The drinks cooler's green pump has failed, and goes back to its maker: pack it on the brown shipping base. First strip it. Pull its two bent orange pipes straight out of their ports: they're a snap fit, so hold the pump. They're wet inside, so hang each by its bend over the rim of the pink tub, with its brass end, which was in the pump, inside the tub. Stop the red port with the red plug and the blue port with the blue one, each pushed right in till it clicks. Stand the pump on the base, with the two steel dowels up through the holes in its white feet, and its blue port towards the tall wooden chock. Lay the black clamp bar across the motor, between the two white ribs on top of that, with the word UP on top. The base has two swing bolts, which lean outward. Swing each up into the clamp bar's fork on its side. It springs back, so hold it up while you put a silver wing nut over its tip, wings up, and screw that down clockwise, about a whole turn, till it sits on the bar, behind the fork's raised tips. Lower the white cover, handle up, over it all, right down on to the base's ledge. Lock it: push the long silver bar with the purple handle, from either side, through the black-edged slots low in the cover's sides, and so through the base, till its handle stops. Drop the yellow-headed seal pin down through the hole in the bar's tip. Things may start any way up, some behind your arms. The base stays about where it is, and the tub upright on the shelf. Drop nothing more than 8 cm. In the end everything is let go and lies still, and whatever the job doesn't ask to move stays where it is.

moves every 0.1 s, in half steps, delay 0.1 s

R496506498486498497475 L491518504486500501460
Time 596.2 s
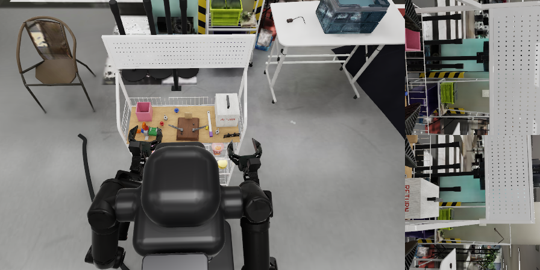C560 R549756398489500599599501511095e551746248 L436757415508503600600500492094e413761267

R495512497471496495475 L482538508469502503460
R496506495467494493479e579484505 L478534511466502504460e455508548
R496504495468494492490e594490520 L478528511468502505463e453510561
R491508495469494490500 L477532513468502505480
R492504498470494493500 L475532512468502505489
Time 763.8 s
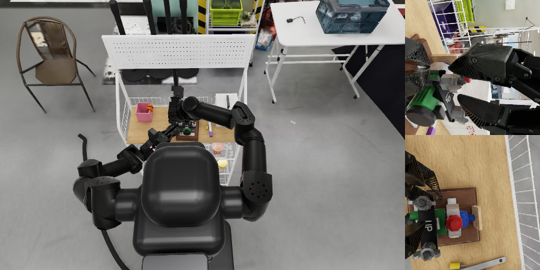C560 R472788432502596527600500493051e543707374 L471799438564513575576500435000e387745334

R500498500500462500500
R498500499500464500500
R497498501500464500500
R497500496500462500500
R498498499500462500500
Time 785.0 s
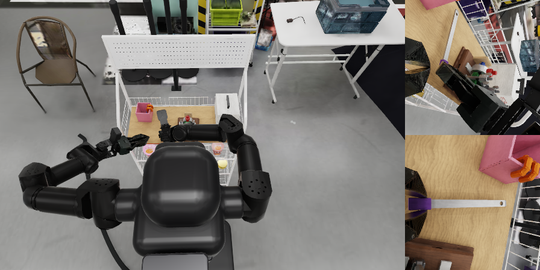C560 R451807428485583553596500528017e536719370 L431791411574542553558500419000e356713314

R500516500
R496516498
R496518498
R498512499
R500506500e503514495
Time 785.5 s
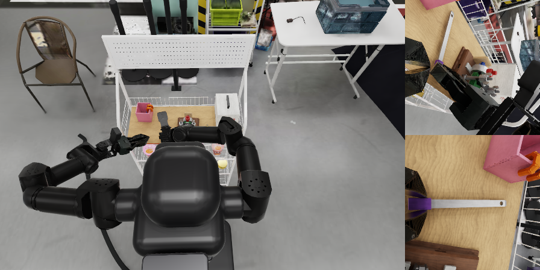C560 R451811428485583553596500528017e535722369 L431791411574542553558500419000e356713314

Re503512495
hold
hold
hold
R502502501500498500515
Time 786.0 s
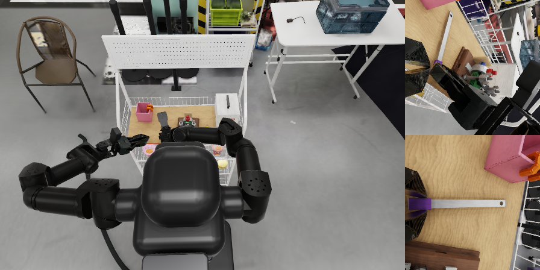C560 R450811428484583553596500528017e535724368 L431791411574542553558500419000e356713314

R500504500500498500515
R500504500500500500512
R498504499500500500505
R500486488
R503468481
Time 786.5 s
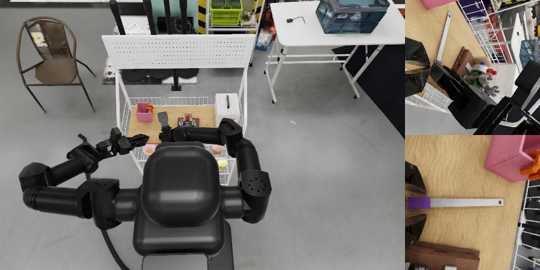C560 R451811428485583553596500528030e536724368 L431791411574542553558500419000e356713314

R506448476e536500501
R507438474e540500501
R537436474496504503500
R566434479495506502500
R584430491497508501500
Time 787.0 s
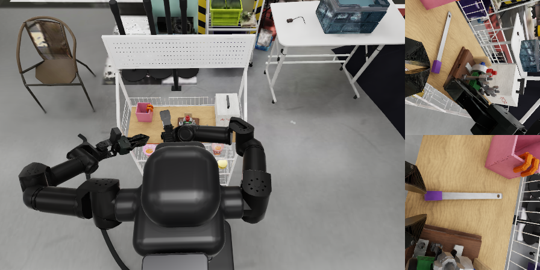C560 R459799422486584552597500526030e547722369 L431791411574542553558500419000e356713314

R583430490497506501500
R572442498497504501500
R561454506497504501500
R558460507497504501500
R537474507
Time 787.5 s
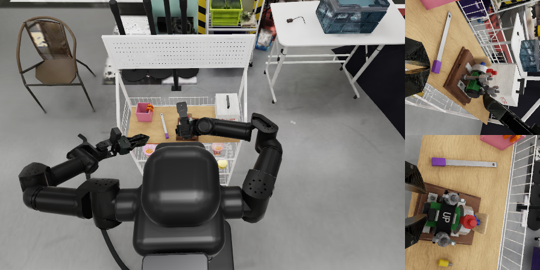C560 R479785422490586549598501520030e566715367 L431791411574542553558500419000e356713314

R535478515500504500500
R549478520496504500500
R562470532498506499500
R538478523
R533484523499502502500
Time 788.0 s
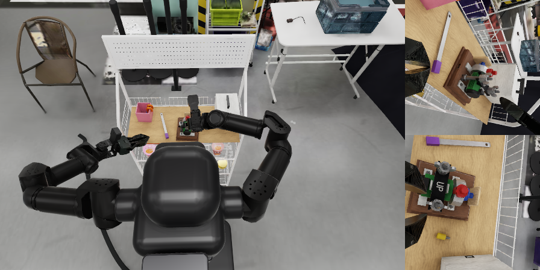C560 R491779426492587548599500516030e575710365 L431791411574542553558500419000e356713314

R546484532497502501500
R564478546498506499500
R537486529
R537486529500504500500
R545486534
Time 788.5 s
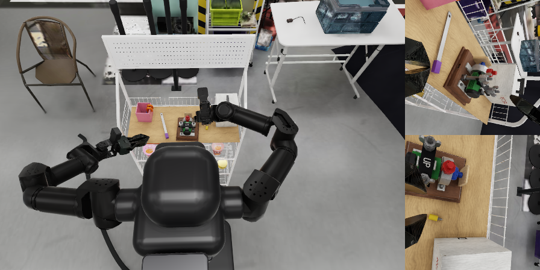C560 R502776433493588547599500513030e579706364 L431791411574542553558500419000e356713314

R561482547498506499500
R538486530
R537486529
R545486534497502501500
R564482546498506499500
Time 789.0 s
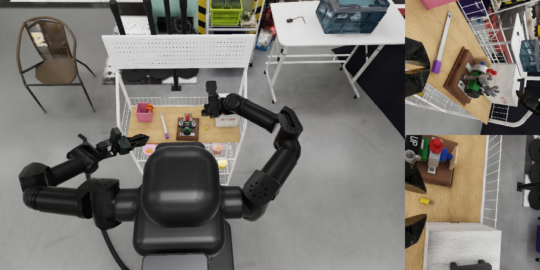C560 R514774441495589545599500511030e581703363 L431791411574542553558500419000e356713314

R538486530
R541486529500504500500e500498500
R547486535497504501500e496496503
R553486540497506501500
R537488529
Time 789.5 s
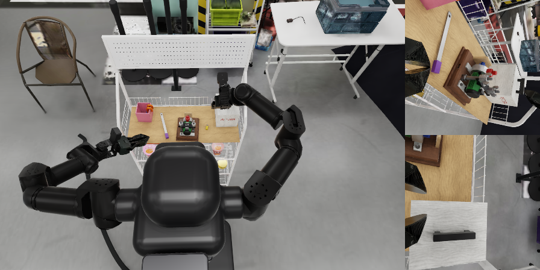C560 R526770450496590544600500508030e582700363 L431791411574542553558500419000e356713314

R528488524500502500500
R526490523
R527490522500504500500
R523492517
R516496513
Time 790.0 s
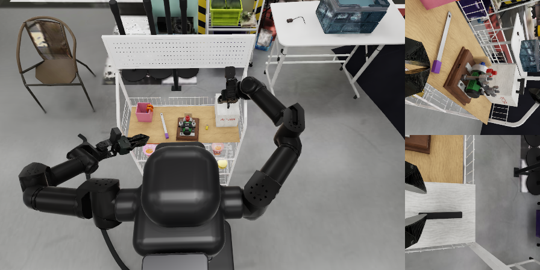C560 R534768456497590543600500505030e581697364 L431791411574542553558500419000e356713314

R512496511
R511496508498500499500
R510496508
R510494510
R510496510
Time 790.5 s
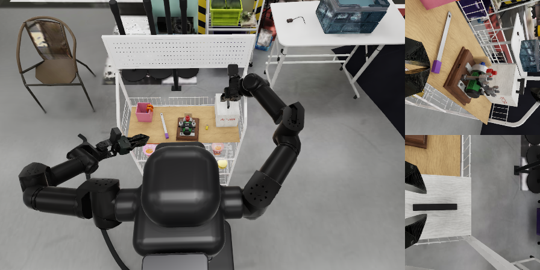C560 R538767458498590543600500505030e579696365 L431791411574542553558500419000e356713314

R506496506
R501498503
hold
hold
hold
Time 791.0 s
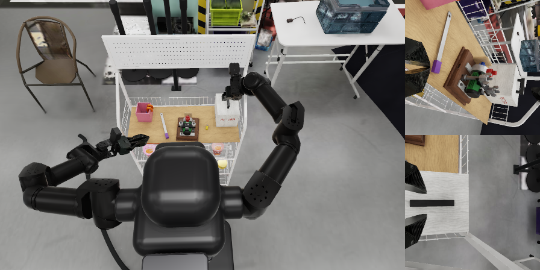C560 R539767460498590543600500505030e578696366 L431791411574542553558500419000e356713314

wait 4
R501518507500502500500
R502530513
R501536510497502501500
R504528509
R502524508
R502522505
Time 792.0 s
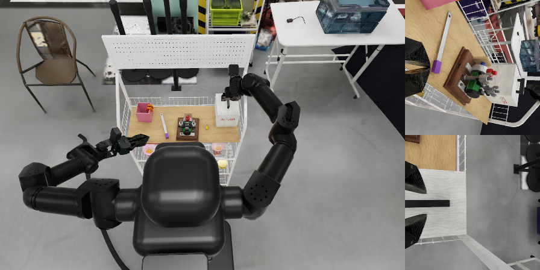C560 R539772463498590543600501504030e575697367 L431791411574542553558500419000e356713314

R500518504
R502516505
R502516505
R501518503
R501514503
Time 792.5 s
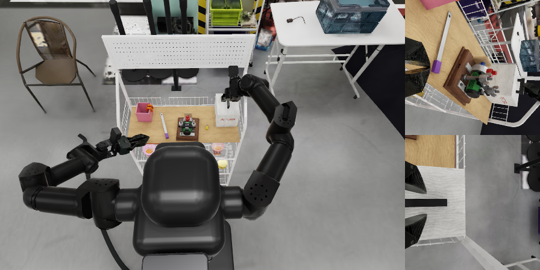C560 R539776464498591542600500504030e573698368 L431791411574542553558500419000e356713314

R500508500
hold
hold
hold
hold
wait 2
